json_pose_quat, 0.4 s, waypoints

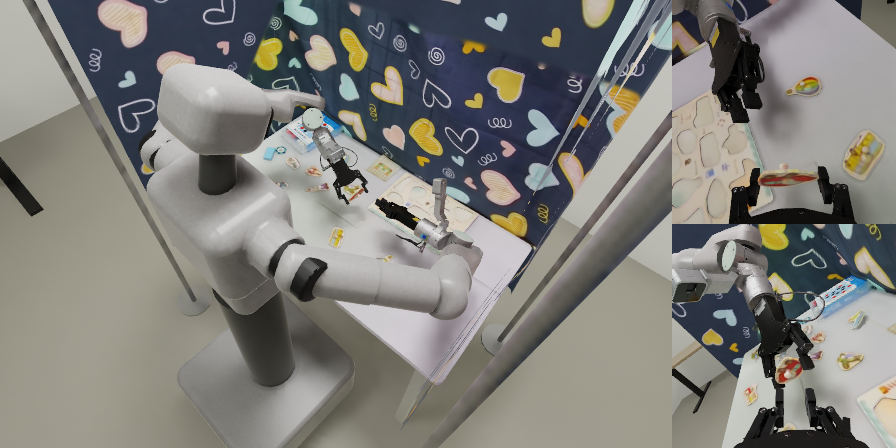R 434 -87 140, 0 100 -8, 82 -4 -56, 22. L 421 7 115, -6 -77 -63, -91 31 -29, 60. Camera -247 -557 1118, 43 42 -80, 70 -72 0
{"right": {"position": [0.434, -0.087, 0.140], "rotation": [0.599, -0.651, -0.344, -0.314], "gripper": 0.022}, "left": {"position": [0.421, 0.007, 0.115], "rotation": [0.254, 0.476, -0.769, 0.344], "gripper": 0.060}}

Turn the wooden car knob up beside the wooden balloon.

{"right": {"position": [0.427, -0.080, 0.133], "rotation": [0.615, -0.661, -0.317, -0.290]}, "left": {"position": [0.424, -0.008, 0.117], "rotation": [0.284, 0.501, -0.721, 0.384], "gripper": 0.019}}
